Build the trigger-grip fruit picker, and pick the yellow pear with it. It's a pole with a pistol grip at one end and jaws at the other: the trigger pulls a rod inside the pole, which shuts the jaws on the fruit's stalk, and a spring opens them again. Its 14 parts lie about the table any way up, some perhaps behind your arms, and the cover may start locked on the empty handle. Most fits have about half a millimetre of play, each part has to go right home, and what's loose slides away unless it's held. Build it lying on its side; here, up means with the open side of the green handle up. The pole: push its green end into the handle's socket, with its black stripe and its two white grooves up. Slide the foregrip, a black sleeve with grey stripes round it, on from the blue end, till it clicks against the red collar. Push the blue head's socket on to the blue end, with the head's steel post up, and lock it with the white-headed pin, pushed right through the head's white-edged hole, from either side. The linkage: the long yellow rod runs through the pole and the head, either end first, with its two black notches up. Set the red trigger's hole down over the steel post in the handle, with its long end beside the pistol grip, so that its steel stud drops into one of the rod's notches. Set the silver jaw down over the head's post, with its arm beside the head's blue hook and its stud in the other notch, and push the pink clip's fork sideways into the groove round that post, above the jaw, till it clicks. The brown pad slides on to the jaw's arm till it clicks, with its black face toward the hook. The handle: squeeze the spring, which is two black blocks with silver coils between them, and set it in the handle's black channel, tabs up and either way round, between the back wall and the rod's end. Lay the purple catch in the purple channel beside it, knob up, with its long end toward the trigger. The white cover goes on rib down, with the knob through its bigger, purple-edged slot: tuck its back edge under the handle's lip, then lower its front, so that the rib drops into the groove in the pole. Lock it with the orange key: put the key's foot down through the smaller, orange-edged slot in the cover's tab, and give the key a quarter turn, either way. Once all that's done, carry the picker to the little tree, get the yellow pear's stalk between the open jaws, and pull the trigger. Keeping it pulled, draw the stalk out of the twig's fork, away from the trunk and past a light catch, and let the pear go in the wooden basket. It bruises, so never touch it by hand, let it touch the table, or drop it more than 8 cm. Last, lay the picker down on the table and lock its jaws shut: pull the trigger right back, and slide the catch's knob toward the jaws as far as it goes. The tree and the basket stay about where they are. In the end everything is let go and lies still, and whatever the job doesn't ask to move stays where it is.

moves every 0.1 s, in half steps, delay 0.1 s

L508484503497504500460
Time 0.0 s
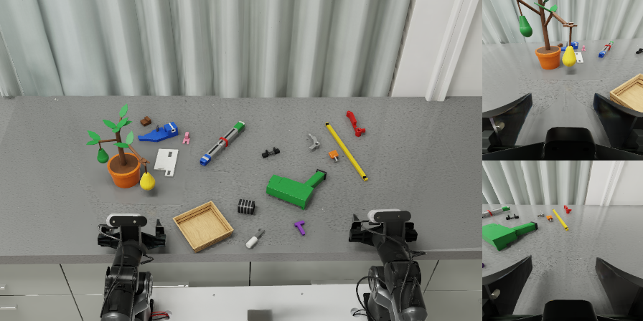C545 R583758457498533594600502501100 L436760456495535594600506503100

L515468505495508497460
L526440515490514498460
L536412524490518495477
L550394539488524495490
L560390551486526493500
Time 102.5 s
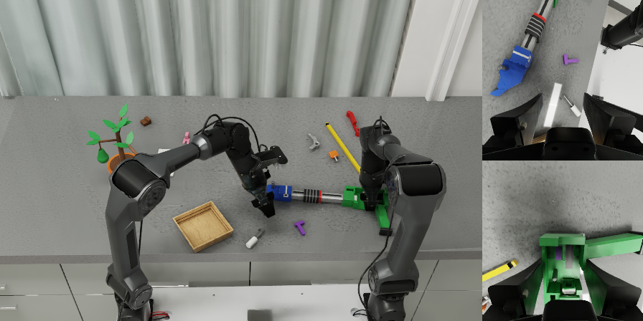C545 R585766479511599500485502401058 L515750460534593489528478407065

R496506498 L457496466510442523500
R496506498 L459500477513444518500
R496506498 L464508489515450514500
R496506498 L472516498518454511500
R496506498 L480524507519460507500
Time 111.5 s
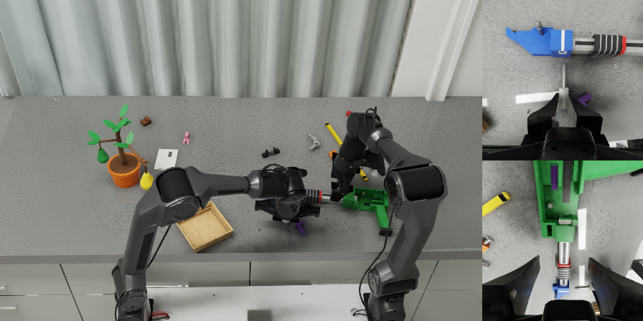C545 R561756481483599504486502401076 L529765463503594534599501489013

L497488505
L498488504
L498494501
hold
hold
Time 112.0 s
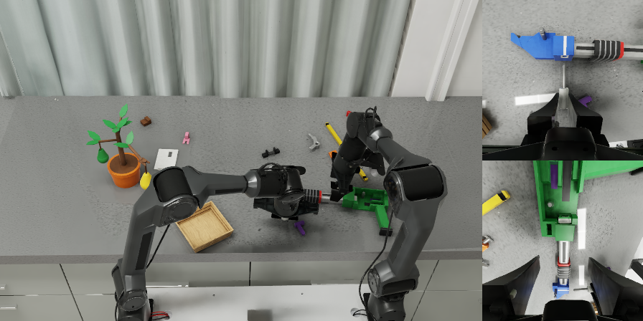C545 R561756481483599504486501401076 L528763464504594535599500489013

hold
hold
R500500500500500500466
R500500500500500500466
R500500500500500500480
hold
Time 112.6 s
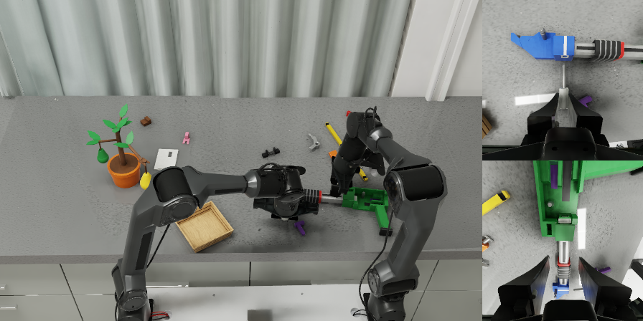C545 R561756481483599504486501401044 L528763464504594535599500489013

hold
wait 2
R497516500499498498500
R497532500
R496546501
R497554500
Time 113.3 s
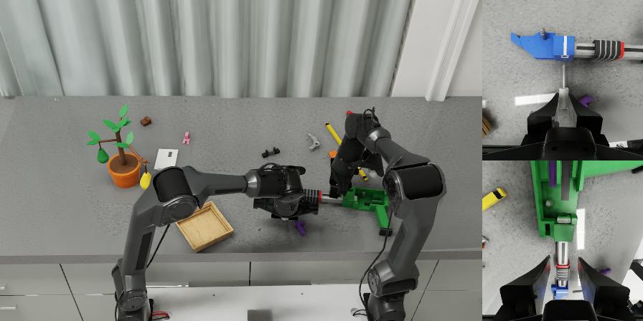C545 R561758480484599502487500401042 L528763464504594535599500489013

R498548501
R498538501
R498524501
R499514498
R500508497
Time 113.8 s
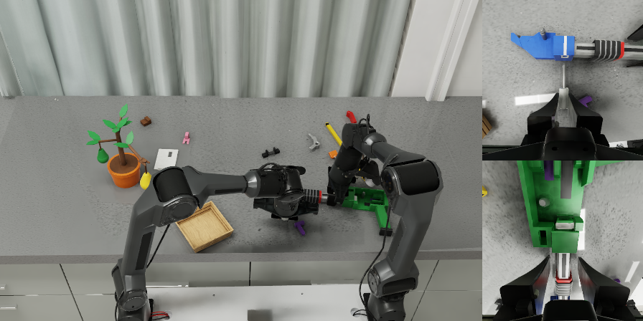C545 R560765481484599502486500401042 L528764464504594535599500489013

R500506497
R502506499
R502506499
R502504499
hold
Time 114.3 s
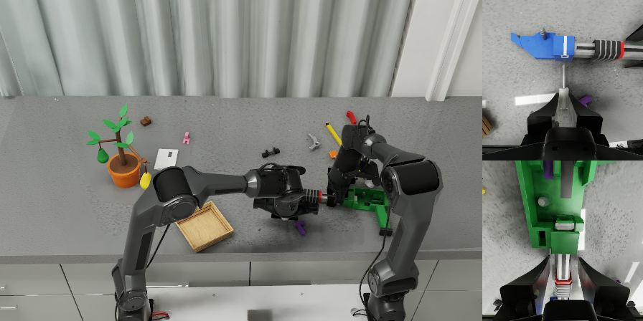C545 R560766481484599502487500401042 L528764464504594535599500489013

hold
hold
hold
R500500500498500501460 L501502504496500498490
R500500500498500501460 L501504507492500499490
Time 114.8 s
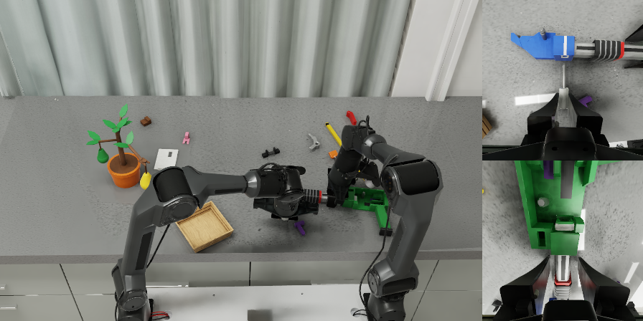C545 R560766480484599502487500401035 L528764464504594535599500489013

R500500500500500500473 L502504509494500500490
R500500500500500500480 L503502510
R500500500500500500480 L504502507
R500500500499500498480 L505504503
L504504502
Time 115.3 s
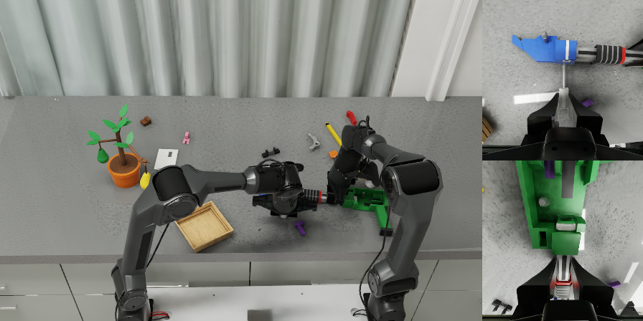C545 R560766480484599502487500401020 L527763466504594534599499490013

L504506499
L504504499
L503504500
L503504500
hold
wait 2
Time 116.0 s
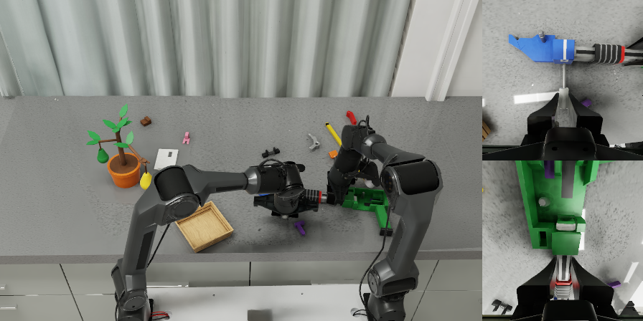C545 R560766481484599502487500401020 L528764466504594533599499489013

hold
hold
L497502500
L497502500498502501490
L497502500
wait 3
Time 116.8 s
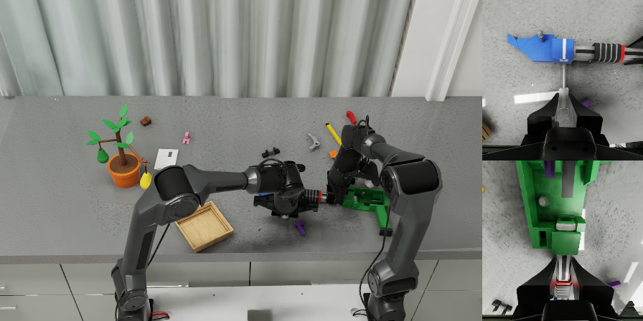C545 R560766481484599502487500401020 L528764466504595532599499489013

hold
L497502500
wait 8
L503498500
L503498500499498498490
L503498503
L504498507
L503496510
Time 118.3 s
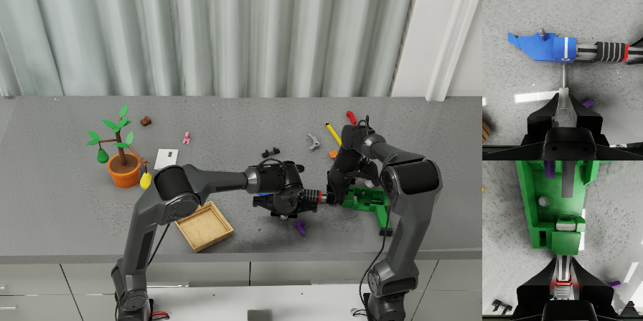C545 R560766481484599502487500401020 L528764466504595531599500489013

L505496512
L506498513
L506500513
L503502510
L502500509
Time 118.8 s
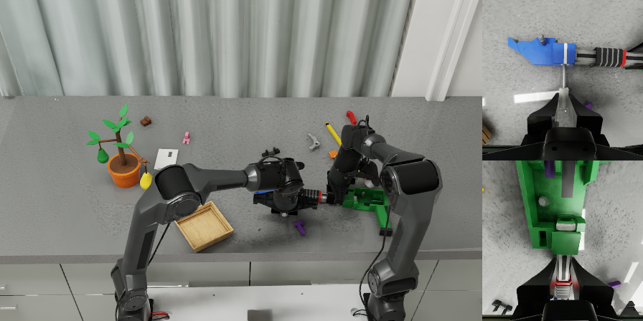C545 R560766481484599502487500401020 L528764468504595531599499489013

L502500506
L502498506
L502500506
L504500505
L503498503
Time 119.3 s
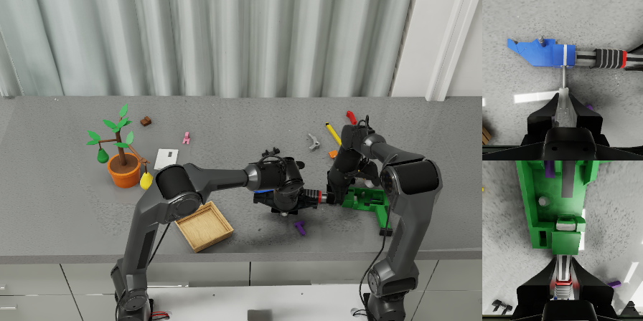C545 R560766481484599502487500401020 L528764468505595531599499489013

hold
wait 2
L500498506
L501498510
L502498524
L504498536
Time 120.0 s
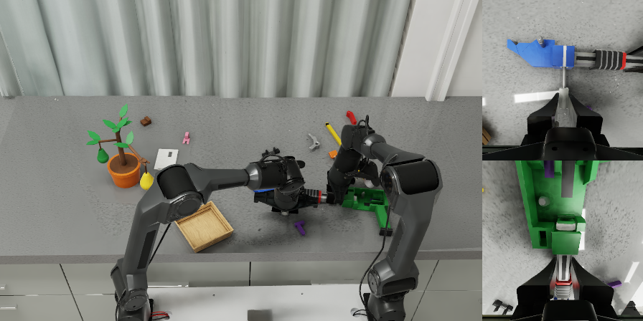C545 R560766481484599502486500401020 L529764469504595531599499489013

L504498541
L503498537
L502498527
L503498521
L503498516
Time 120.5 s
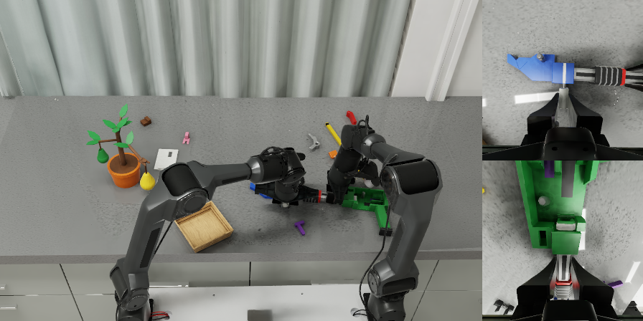C545 R560766481484599503486500401020 L529764476504595531599500489013

L503500513
L502500509
L501498504
L502500499
L502500496
L502500496
L502500496
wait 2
R499500498500500500519 L502500499500500500521
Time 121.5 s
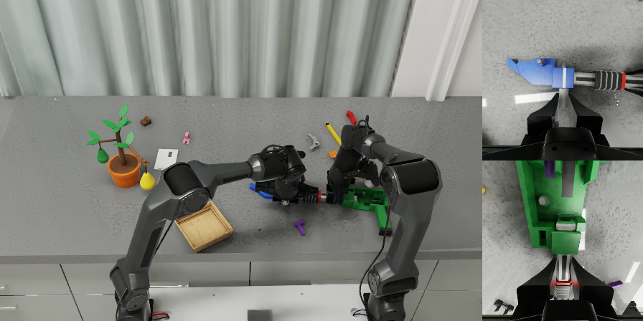C545 R560766481484599503486500401020 L529764477504595531599500489013

R500500500500500500519 L500500500500500500521
R500500500500502500515 L500500500500500500515
hold
R501478504501506502500 L502478496500500497500
R505454506501506502500 L501456492502502496500
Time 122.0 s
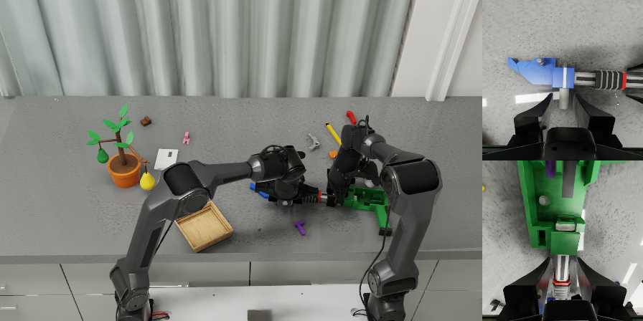C545 R560766480484599501489500401038 L529764477503595531599500489032

R529436531515500490500 L501432492505502493500
R557426554527494479500 L501414489505504490500
R589424582541486465500 L501420489505504490500
R610424598550480454500 L501430492503506492500
R621418610555472445500 L501458492502504496500
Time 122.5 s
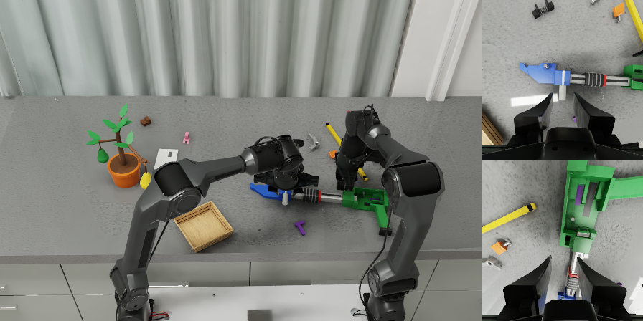C545 R568755488495599512495512401038 L529752477508594534599495489032

R626408619560468438500 L502476493
R616400622563460435500 L505488493
R607396622562454434500 L505490493
R582400617559446434500 L505492493
R562402613556440433500 L503492495
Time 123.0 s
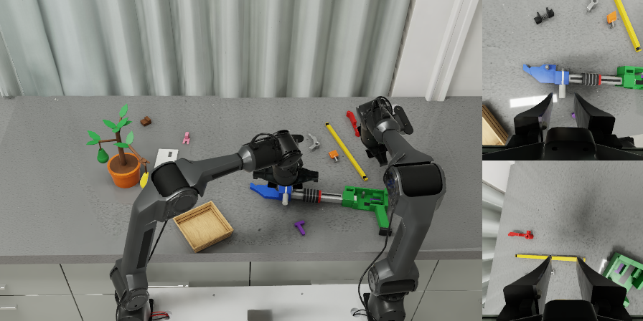C545 R590743509525585546530538413038 L529749476510593535599494489032

R534420600550432433500 L505492496
R512436590543426434500 L503494497
R486462576536422437500 L502496499
R465478567533418440500
R445506550522412446500
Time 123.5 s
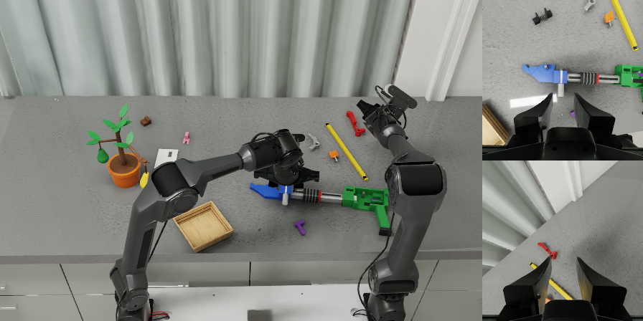C545 R597736525526560576578532447038 L529748476510593534599494488032

R431524536514408451500
R428546517501412462500
R427562504494416468500
R435564492489426478500
R443562483487436485500
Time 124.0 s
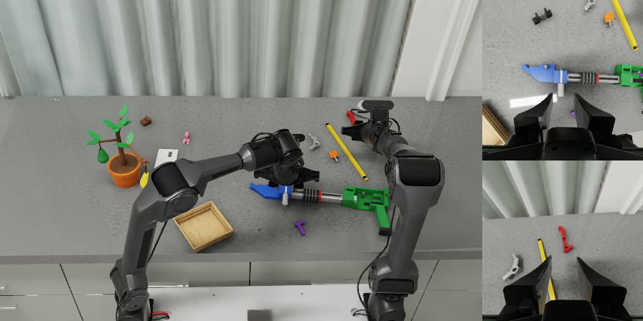C545 R586750529496557582600504502038 L529748476510593534599494488032

R458544478489452491500
R469530479493464495500
R481506487497478500500
R489492496503490503500
R493482501505496506500
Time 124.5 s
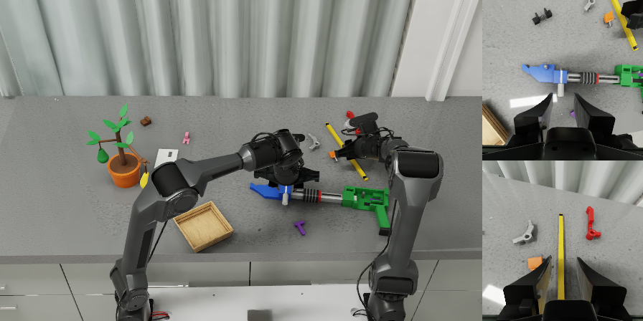C545 R579761525478565573595497531038 L529748476510593534599494488032

R495480504504500507500
R495478504505500509500
R497478503503502510500
R497480503504502507500
R498480504505502506500
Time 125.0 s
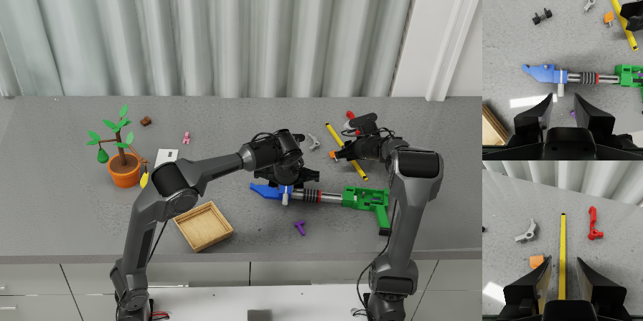C545 R579761525477565572594498533038 L529748476510593534599494488032

R498482504
R498484504
R500490503
R500494503
R498496501
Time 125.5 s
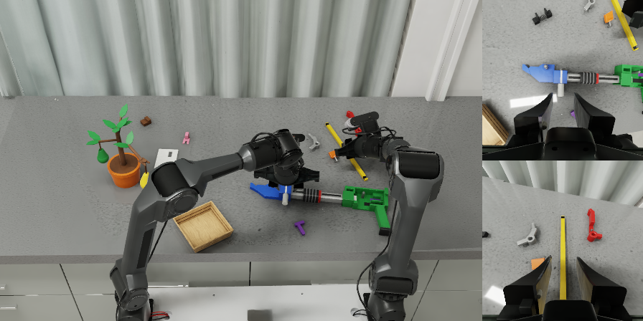C545 R579760525476563573595500531038 L529748476510593534599494488032

hold
hold
hold
hold
R495512507500500500494
R492524515500498500494
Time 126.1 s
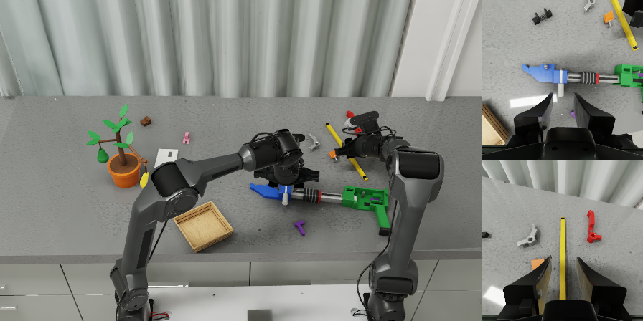C545 R579759525476563574595499532037 L529748476510593534599494488032

R489540520497498500500
R489554520
R489552518494500500500
R492546515
R494530508
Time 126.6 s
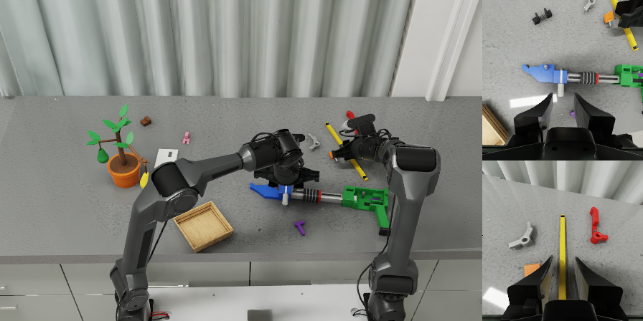C545 R578765529476563574595499531033 L529748476510593534599494488032

R494518502
R494512500
R493510498
R493510498
R492510499
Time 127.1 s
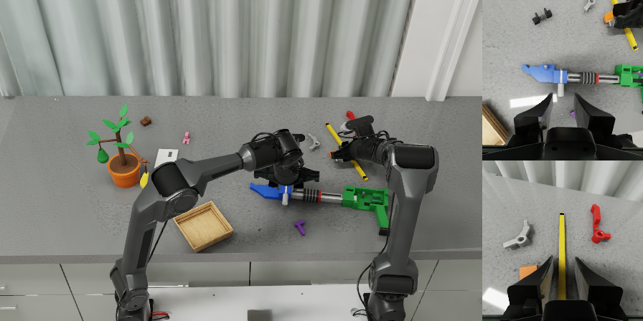C545 R578767530477563574595499531033 L529748476510593534599494488032

R493510498
R494506500
R497502500
hold
hold
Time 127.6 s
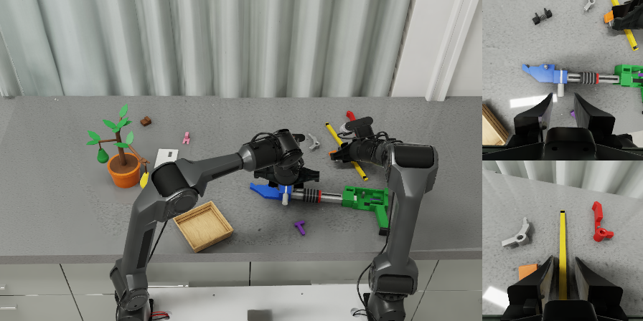C545 R577768530476564573595499531033 L529748476510593534599494488032

hold
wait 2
R497500500498498501467
R497500500498498501467
R497500500498498501482
R500500500500500500491
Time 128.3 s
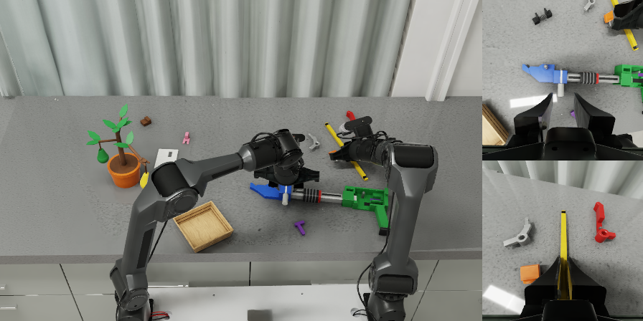C545 R577768530476564573595499532010 L529748476510593534599494488032

R502500499500500500491
R502500499500500500491
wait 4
R497482500 L492492497505512506500
R494462500503498500491 L485484495509522511500
R462446490509484498491 L471472491517540520500
R432434482516470494491 L461466486523552527500
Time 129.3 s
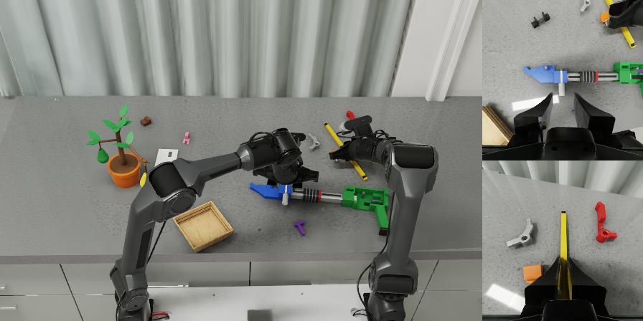C545 R576766529474565572594501533010 L528746475511593536598496480032

R397430470522454492491 L452460484530564535500
R374436455525444489491 L447456485534572542500
R367442440528440487491 L443456486536576545500
R365444432529438488491 L441456487537576550500
R370444425533440493491 L441460490537574552500
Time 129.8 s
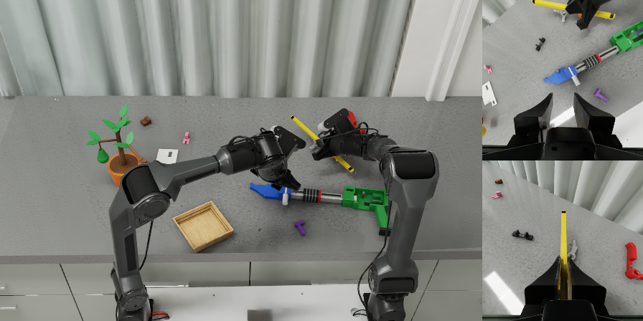C545 R554754522453556568577489563010 L518735471510587549576525440032

R371442421536440496491 L441462493538574554500
R376442411538442499491 L442466494538572557500
R381442407543442500491 L444470496540570558500
R387442399546444505491 L448476500538564557500
R390440394551444507491 L453484504536558554500
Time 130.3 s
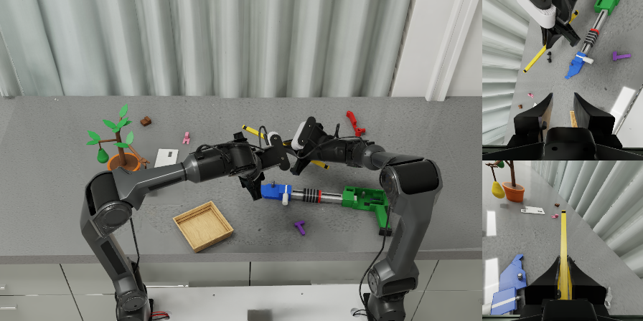C545 R528742505427542554542466584010 L505725468513576563524559423032

R404444395553452513491 L462494511532546546500
R417450400554458514491 L472500516528538539500
R436464413550466515491 L487516527519524526500
R449472425546474516491 L496528538513514518500
R463482442537482516491 L505528533508508512500
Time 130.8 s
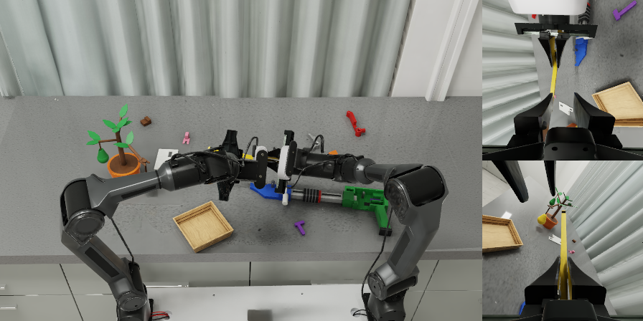C545 R510734484410522538516436575010 L495722469514569571488573432032

R472488453530486516491 L510522523505506509500
R484490472517492514491 L513514515505504506500
R491492487508496512491 L513514512504502505500
R496496495499500508491 L513514512504502505500
R497498497497500508491 L513514512504502505500
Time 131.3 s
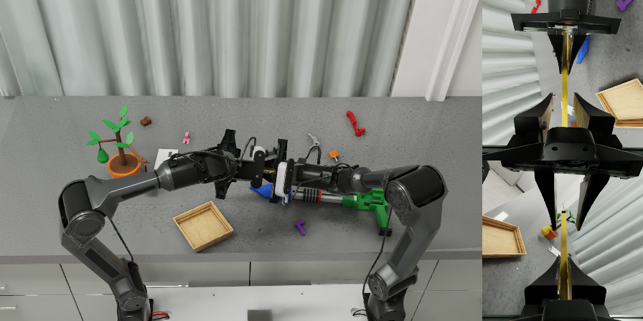C545 R506732477406511533514424564010 L494723471514568572486573433032

R496498498497498508491 L512514511
R496498498497498508491 L509512508
R496500498497498505491 L505508503
L501504502
hold
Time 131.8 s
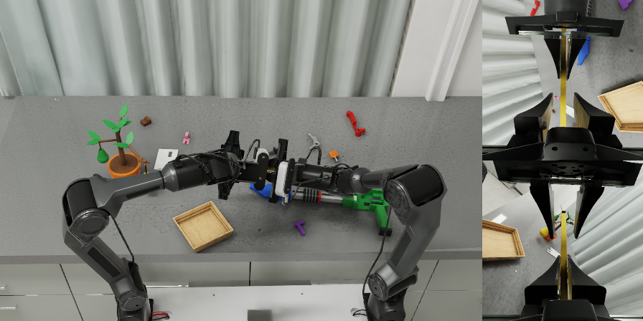C545 R506732477406509533516425565010 L496725472514567573484574435032

hold
hold
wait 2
L495508510
L491516521
L491520526
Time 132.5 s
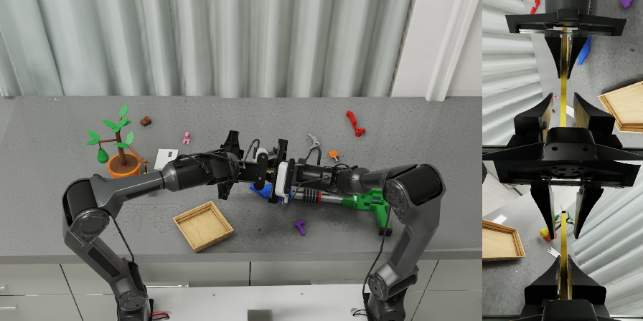C545 R506732477406509533516426565010 L495726473513567573484574435032

L492520525
L497512515
L500506506
hold
hold
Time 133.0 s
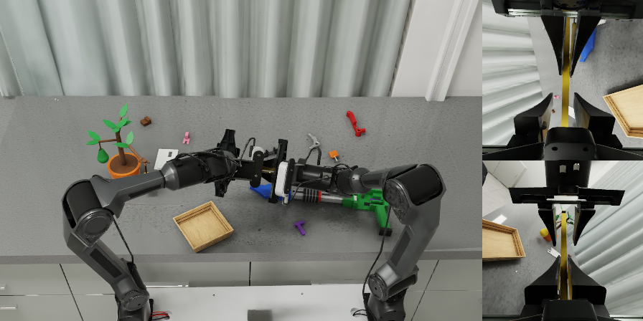C545 R506732477406509533516426565010 L494728478512567573485574435032

hold
hold
hold
hold
hold
